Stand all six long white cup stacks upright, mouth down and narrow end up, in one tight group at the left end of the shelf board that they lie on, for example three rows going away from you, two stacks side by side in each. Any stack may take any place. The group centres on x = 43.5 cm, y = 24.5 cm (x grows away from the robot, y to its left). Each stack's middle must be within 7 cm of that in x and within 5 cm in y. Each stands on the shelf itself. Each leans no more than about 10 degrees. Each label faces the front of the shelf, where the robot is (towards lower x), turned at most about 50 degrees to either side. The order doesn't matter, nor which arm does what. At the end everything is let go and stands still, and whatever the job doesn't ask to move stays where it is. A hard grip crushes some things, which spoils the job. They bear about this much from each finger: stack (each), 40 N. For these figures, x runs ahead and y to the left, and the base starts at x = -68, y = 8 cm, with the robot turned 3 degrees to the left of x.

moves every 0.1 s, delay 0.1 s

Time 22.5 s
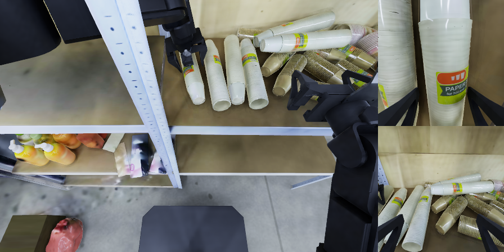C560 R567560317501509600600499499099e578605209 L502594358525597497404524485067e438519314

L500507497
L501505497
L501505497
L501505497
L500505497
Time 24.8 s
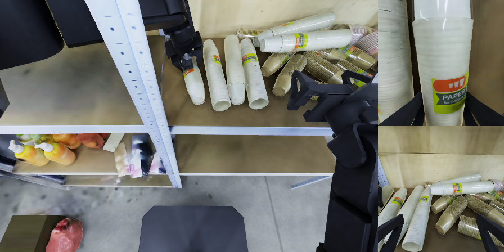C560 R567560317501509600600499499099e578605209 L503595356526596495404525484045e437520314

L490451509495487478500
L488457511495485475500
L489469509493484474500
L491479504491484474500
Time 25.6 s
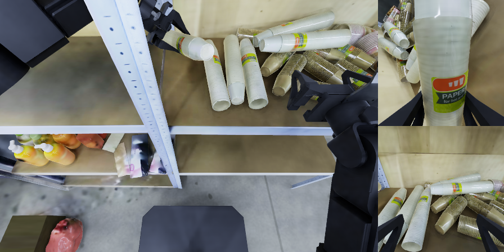C560 R567560317501509600600499499099e578605209 L499572359584555499456566439045e413536302

L487479510488482477500
L487478511488481477500
L485479512488481478500
L484482511488481479500
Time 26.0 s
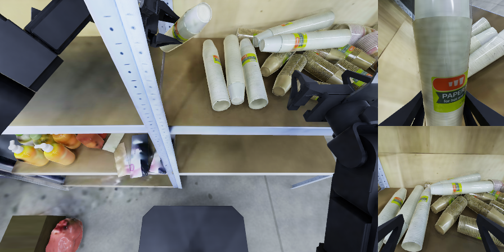C560 R567560317501509600600499499099e578605209 L496566361595530511490561422045e408548295

L485483511487482479500
L486484509487482479500
L488485508487483480500
L491486505487484480500
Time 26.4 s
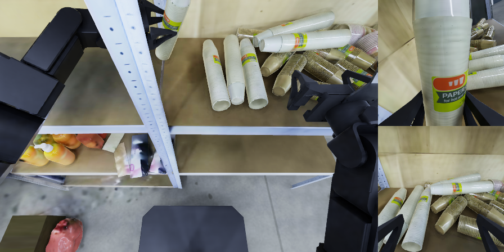C560 R567560317501509600600499499099e578605209 L489562366593506536532536412045e407564285

L496487506487484480500
L500487504488486480500
L506487505492490484500
L509486507494492488500
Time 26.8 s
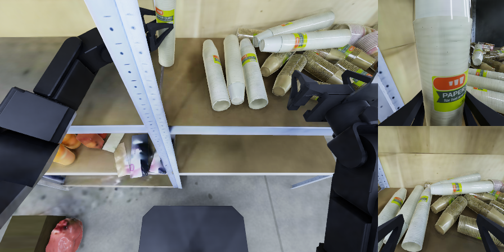C560 R567560317501509600600499499099e578605209 L487563369583494556556507418045e410575278

L509486506497495492500
L508484503501498495500
L503487502502500498500
L501488501
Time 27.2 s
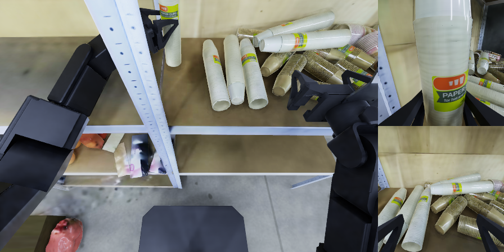C560 R567560317501509600600499499099e578605209 L490561371579492560560500420045e414579277

L500490502
L500490502
L499491502
L499491502
L500492502
L500492501
L501493501
L500494501
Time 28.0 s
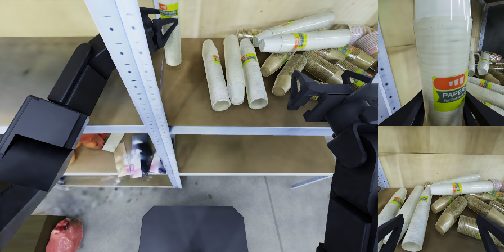C560 R567560317501509600600499499099e578605209 L489560372579491560561500421045e414579277

L501496500
L501498500
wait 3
L502499501
L504500503501500499500
L512502509501501498500
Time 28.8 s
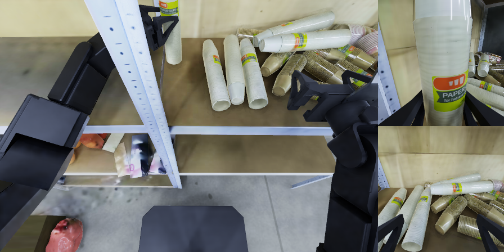C560 R567560317501509600600499499099e578605209 L490559372579489560561500420045e415578278

L518507515
L518512517499501500500
L516515514
L509519508
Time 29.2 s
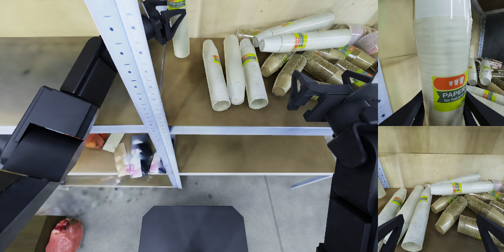C560 R567560317501509600600499499099e578605209 L496558377579484559560501420045e420578282

L504518503
L501515500
L501515500
L502513499
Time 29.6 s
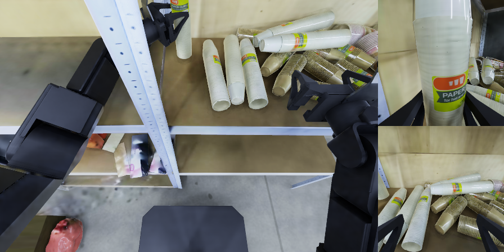C560 R567560317501509600600499499099e578605209 L496560378579484559560500420045e421577284

L502513499
L502511499
L502511499
L502511499
L502511498
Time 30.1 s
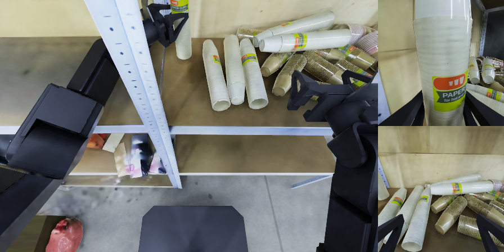C560 R567560317501509600600499499099e578605209 L497561378579485559560500420045e421577284

L501508499
L500503499
L500502500
hold
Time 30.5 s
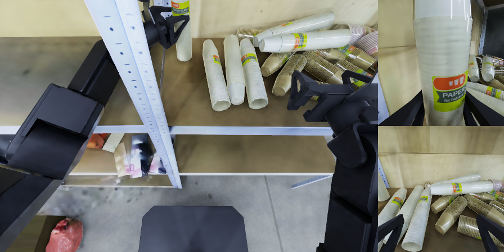C560 R567560317501509600600499499099e578605209 L497562378580486559560500420045e421577284

hold
hold
hold
L501502499500501500500
L502504498500502501500
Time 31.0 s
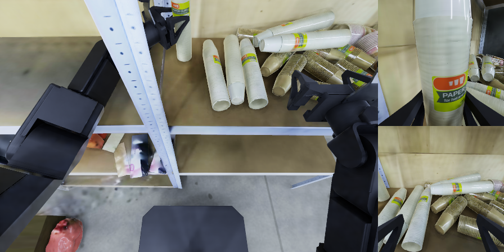C560 R567560317501509600600499499099e578605209 L497563378580486558559501419045e421577284

L501505499
L499503500
L498502501
L498503501
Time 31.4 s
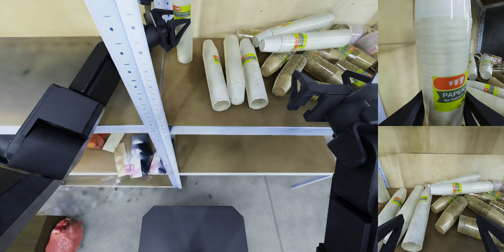C560 R567560317501509600600499499099e578605209 L498564377581486557558501418045e421577284

L499503501
L498502501
L498502501
L498502501
L499502501
hold
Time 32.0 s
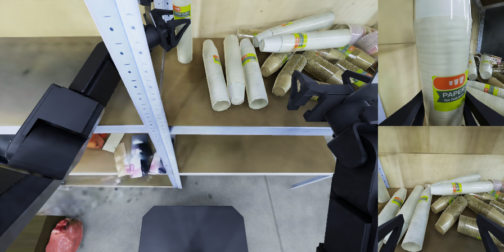C560 R567560317501509600600499499099e578605209 L498564377581486557558501418045e421577284

hold
hold
R496501504499499501469 L500500500499500500523
R492502507498499501469 L500499500499500500523
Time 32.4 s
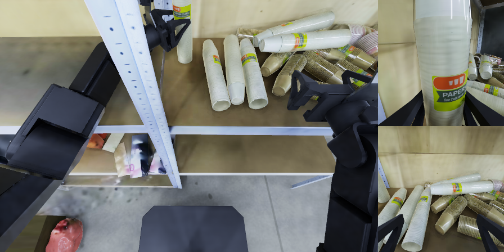C560 R567560317501509600600499499087e578605211 L498565377581487557558501418052e421577284

R484505517490495503482 L500497500500500500516
R478507526483491504500 L500495499
R479500532481489505500 L496495496
R481503530477488505500 L492495493
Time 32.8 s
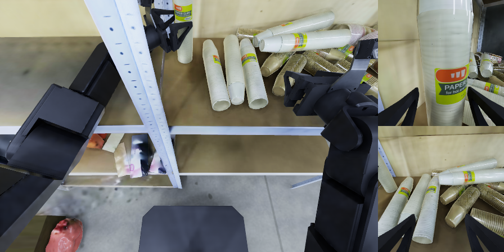C560 R560565322491529595600506507068e578606222 L498565378581488557558501419067e420577283

R481505532476489503500 L473497481
R478507534475490502500 L457495469
R477508531478492503500 L444494460
R479507527482494502500e571448559 L441490457502500501500
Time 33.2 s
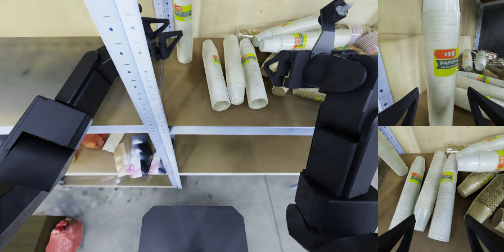C560 R551568333474559576596520518068e582600249 L488569370581489557557499418067e412579275

R482513524479493495500e584425564 L443486455503501502500
R480513527477494494500 L444485455503501502500
R471509532476496494500 L445486454
R466513529472497495500e500423570 L446488454501500502500
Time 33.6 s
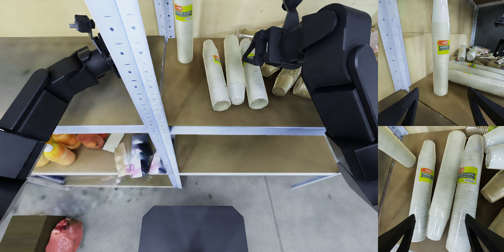C560 R537573342464581546593531518068e603573277 L462568351582491556557500418067e393574255

R474512530474499492500 L446488454500500504500
R479510531475502492500 L447486454500500504500
R477515522479502494500e472455538 L449484455500501504500e469465452
R480518517485502494500 L453486457499501504500e474463455
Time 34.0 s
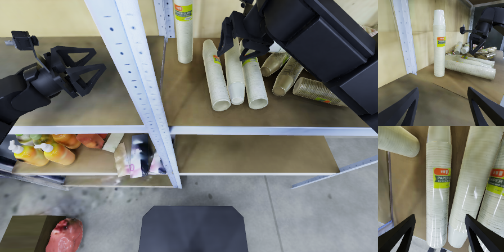C560 R525578351470594514595529510068e598551297 L441568333583497556556499417067e379564236

R491513510491502497500 L462486468
R498509506496501499500 L471489474500500503500
R501504502e503484504 L485488485
R502501501e505479504 L493491491
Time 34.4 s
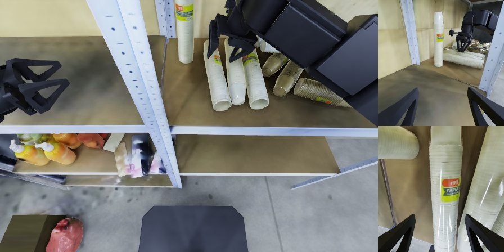C560 R520583352469595505595531508068e592546303 L427567323582501558558498418067e373554225

R510496505502501496500 L500488496503501500500
R509493506502502498500 L501490498
R505498502 L502490498
R504498501 L503490499
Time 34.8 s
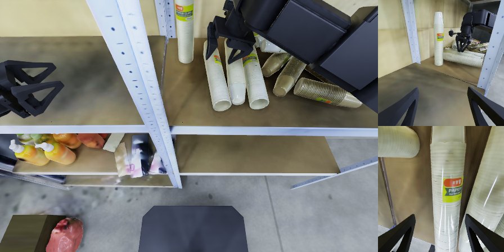C560 R521582353472596506596528508068e593543304 L427566323582500557557499418067e372553224

R503497501 L503491499
R503497502 L503490498
R502498502 L501492499
L501496499
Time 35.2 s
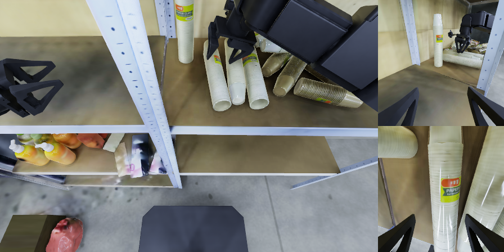C560 R522582353472596507596527507068e593542303 L427564322582499557557500418067e372553224

L500498500
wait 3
R500501500
R499504500
R497515499498500501500
R494526498e497500501
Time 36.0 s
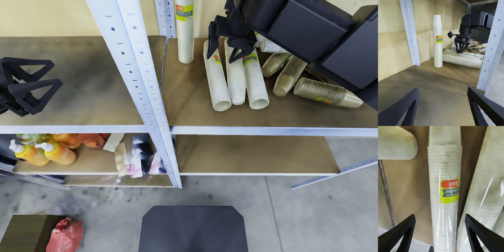C560 R522582354472596509596527508068e593542304 L427564322582499557557500418067e372553224

R490534498497500500500e492502502
R491537498498499497500
R485524500
R477518494
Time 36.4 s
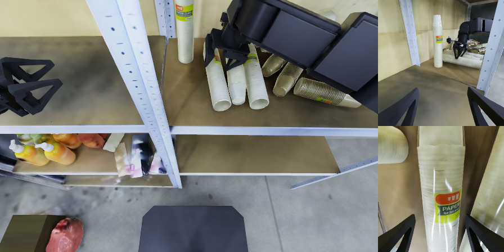C560 R519593355472596507596527507068e591543304 L427564322582499557557500418067e372553224

R478510494
R481505496e487495506
R487505496e492493505
R493503497
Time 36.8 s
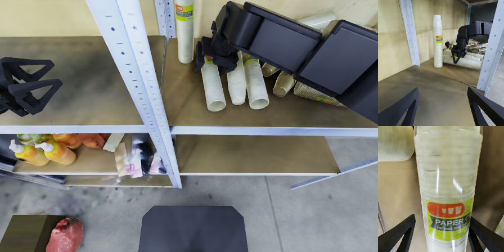C560 R514597352472596504596528507068e587545305 L427564322582499557557500418067e372553224

R494497501
R494499500
R494500499
R494499499
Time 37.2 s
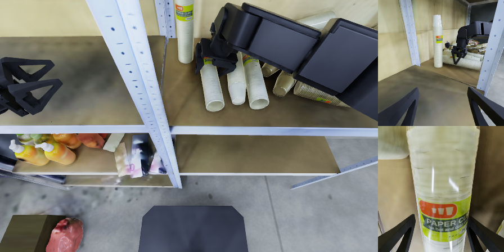C560 R514597353472596505596528506068e586544306 L427564322582499557557500418067e372553224

R495499499
R498499499
hold
hold
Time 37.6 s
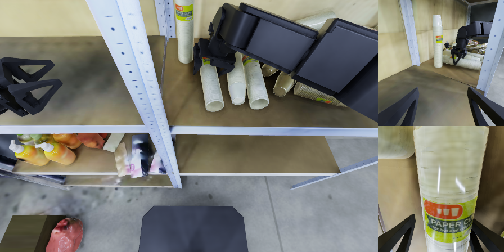C560 R513596353472596505596528507068e585544306 L427564322582499557557500418067e372553224

R499500500500500500492
R499500500500500500492
R499500499500500500485
R500499499500500500485
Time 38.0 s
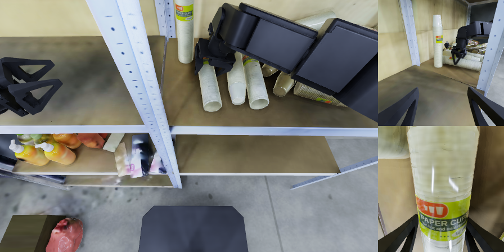C560 R512596353472596505596528507055e585544306 L427564322582499557557500418067e372553224

R500499499500500500485
R500499500500500500491
R500499500500500500492
R500499500500500500492
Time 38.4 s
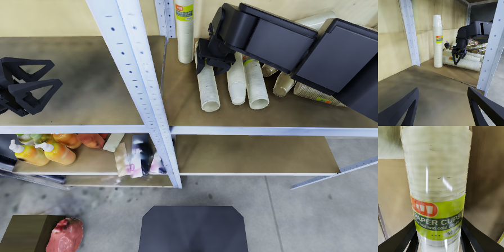C560 R513597353472596505596528507048e585544306 L427564322582499557557500418067e372553224

R500499499500500500492
R500493500
R500488500
R503469503509500501490
R505452505518500502490
R508451505527500504490
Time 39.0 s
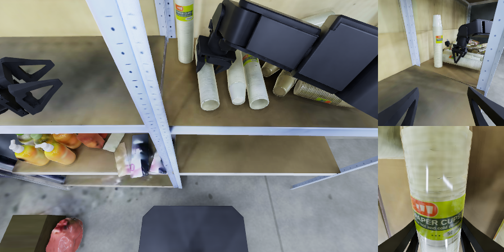C560 R513590353472595514596527508048e588543305 L427564322582499557557500418067e372553224

R510459507532501505490
R506470499531500505490
R501479494529499504490
R497481492529499503490
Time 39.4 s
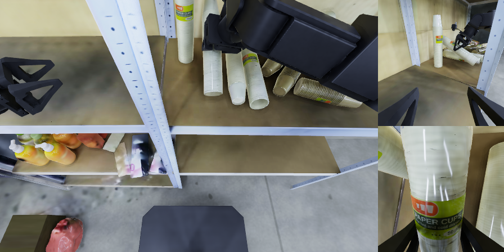C560 R516575358470576557595524518047e595545302 L427564322582499557557500418067e372553224

R495477494530500503490
R491480491529501502490
R489486488528501500490
R482489485528502499490
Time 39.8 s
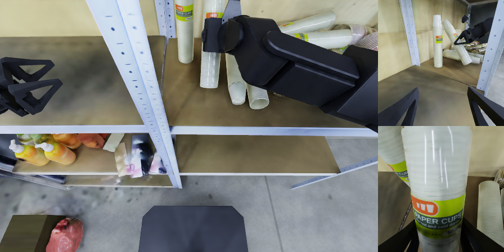C560 R515565358472541587596515523047e594553299 L427564322582499557557500418067e372553224

R475490483528503499490
R468495482526503498490e463528500
R471500484524505496490e461529498
R478507496517506497490
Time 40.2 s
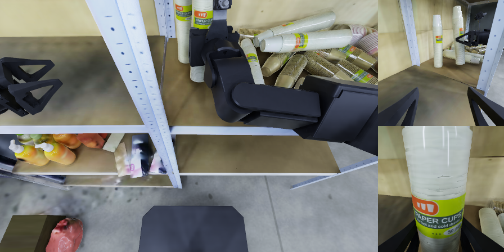C560 R505559352480501598598503520047e584561299 L427564322582499557557500418067e372553224

R482507505513505497490
R492503510507504498490
R497504509502502499490e493512493
R501502505e499511492
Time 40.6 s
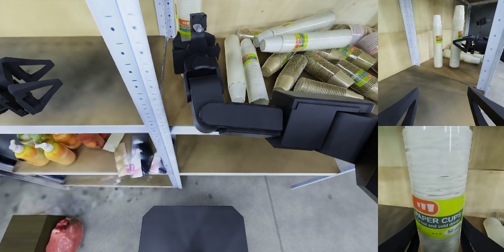C560 R499560354482489598598497518047e576567298 L427564322582499557557500418067e372553224

R504503503
R502499502
R501496502
R501496502
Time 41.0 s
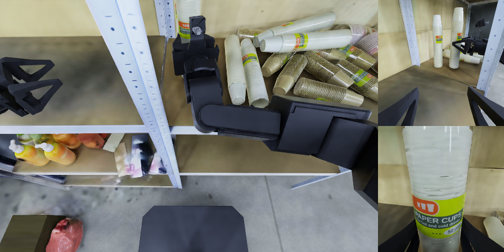C560 R500562354483491598599498517047e576569297 L427564322582499557557500418067e372553224

R501496501
R501497501
R500498501
hold
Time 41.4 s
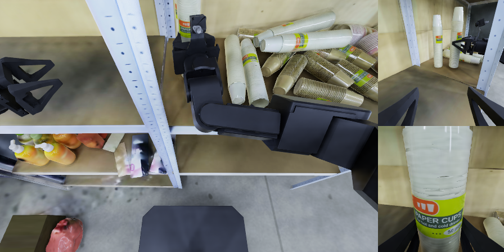C560 R500561354484490598599498516047e576569297 L427564322582499557557500418067e372553224

hold
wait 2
R500499502
R499500504
R496502512499502500490
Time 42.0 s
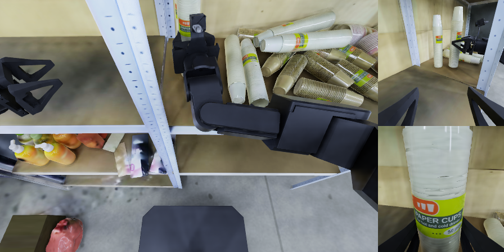C560 R500560355484489598599498516047e575569297 L427564322582499557557500418067e372553224

R493505518498503500490
R491507522e485508497
R494508522499502500490e487509495
R500511516499504500490
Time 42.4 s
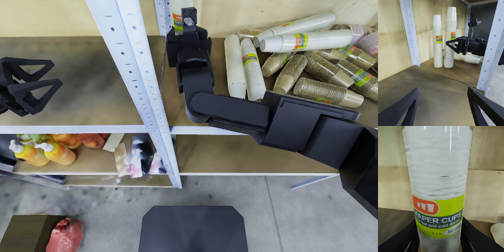C560 R496561361485490598599498515047e571570297 L427564322582499557557500418067e372553224

R500513509
R499510503
R500510501
R500509500
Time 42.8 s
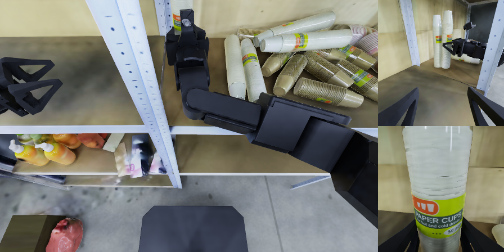C560 R496564365488489599599498512047e569572296 L427564322582499557557500418067e372553224

R501508499
R500505499
R500504499
R500503500
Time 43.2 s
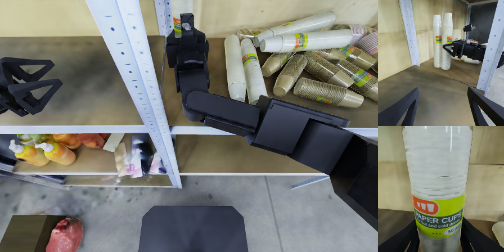C560 R496566365488490599599498512047e569573295 L427564322582499557557500418067e372553224

R500503500
R500503499
R500503499
R500502499
hold
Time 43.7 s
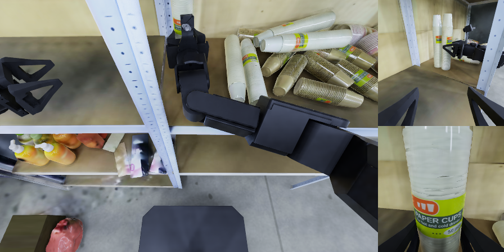C560 R496566365488490599599498512047e569574295 L427564322582499557557500418067e372553224

hold
hold
R500499499499499500522
R500498500499500500522
R500497500500500500517
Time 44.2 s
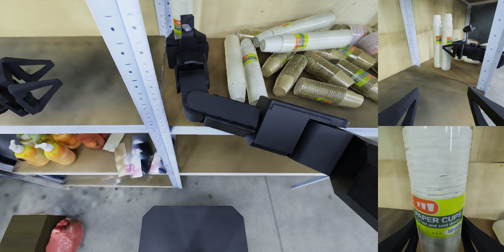C560 R496567365487491599599498512066e569574295 L427564322582499557557500418067e372553224

R500496500
R500496494
R501496489
R506496471500494498500
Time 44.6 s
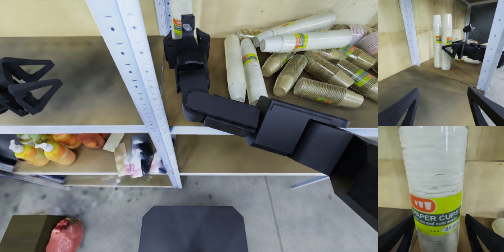C560 R497566363488491599599499512068e572573294 L427564322582499557557500418067e372553224

R512498457499489496500
R525494462497480495500
R530489474494473495500
R538479485496474495500
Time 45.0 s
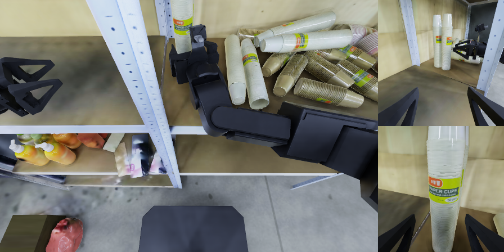C560 R500568349460502592592495540068e589569290 L427564322582499557557500418067e372553224

R539475492497476496500e577461476
R534472498499477495500e563456478
R535476500500479494500
R536481504501480492500
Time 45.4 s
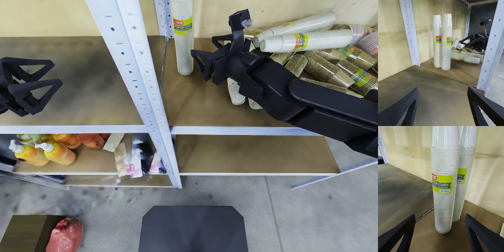C560 R510562343428510569569495572068e614555282 L427564322582499557557500418067e372553224

R536485508501481490500
R537491511502482488500
R536493512504482488500
R534497512505482487500
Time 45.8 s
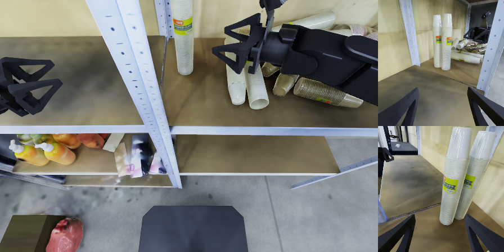C560 R519557341410519540538485591068e625539279 L427564322582499557557500418067e372553224

R534500513506483485500
R533501515509483484500
R531502516510482484500e493480512
R526504517510482484500e488485516
